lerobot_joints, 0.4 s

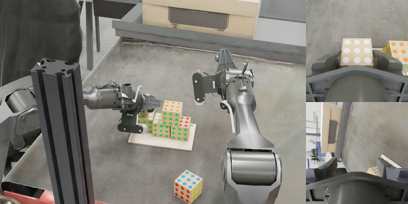R joints 12 86 -80 2 31 -101, 447 -192 268, 82 21 -54, -48 -27 -83, 85. L joints -41 113 -90 52 43 103, 471 59 124, 76 5 -64, 9 -100 3, 55. Camera -548 -284 913, 77 23 -59, 28 -96 0
{"right_j1.pos": 12.1, "right_j2.pos": 86.0, "right_j3.pos": -80.5, "right_j4.pos": 2.3, "right_j5.pos": 31.2, "right_j6.pos": -101.1, "right_grip.pos": 100, "left_j1.pos": -40.7, "left_j2.pos": 113.1, "left_j3.pos": -89.5, "left_j4.pos": 52.5, "left_j5.pos": 43.2, "left_j6.pos": 103.0, "left_grip.pos": 64}

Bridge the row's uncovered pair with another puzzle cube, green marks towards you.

{"right_j1.pos": 12.1, "right_j2.pos": 86.0, "right_j3.pos": -80.5, "right_j4.pos": 2.3, "right_j5.pos": 31.2, "right_j6.pos": -101.1, "right_grip.pos": 100, "left_j1.pos": -40.3, "left_j2.pos": 112.2, "left_j3.pos": -90.2, "left_j4.pos": 56.7, "left_j5.pos": 45.4, "left_j6.pos": 103.7, "left_grip.pos": 16}
